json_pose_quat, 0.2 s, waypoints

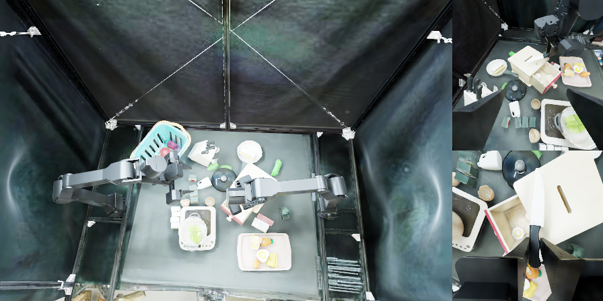R 7 -114 174, 16 10 -98, 42 -91 -2, 12. L 53 109 290, 11 -78 -62, -99 -14 1, 86. Camera -291 -43 1340, 40 2 -92, 1 -100 -1
{"right": {"position": [0.007, -0.114, 0.174], "rotation": [0.032, -0.972, -0.213, -0.091], "gripper": 0.012}, "left": {"position": [0.053, 0.109, 0.290], "rotation": [0.289, 0.679, -0.589, 0.329], "gripper": 0.086}}

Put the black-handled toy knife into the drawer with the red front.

{"right": {"position": [-0.019, -0.086, 0.179], "rotation": [0.023, -0.987, -0.157, -0.010], "gripper": 0.000}}
